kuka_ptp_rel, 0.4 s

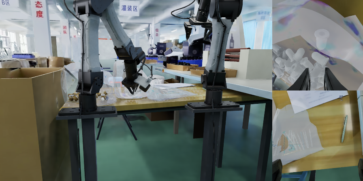R joints -13 77 97 -83 -6 -12, 275 -294 310, 48 0 -88, 2 -100 1, 98. L joints -44 92 41 -11 -14 90, 278 41 30, 51 -15 -85, -63 60 -49, 21. Camera -692 178 220, 97 -15 -19, -15 -99 0

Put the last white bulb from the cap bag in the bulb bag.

R: GRIP(98.1)
L: PTP_REL {A1 -0.07, A2 -0.04, A3 -0.17, A4 0.27, A5 0.05, A6 -0.08}
L: GRIP(19.9)
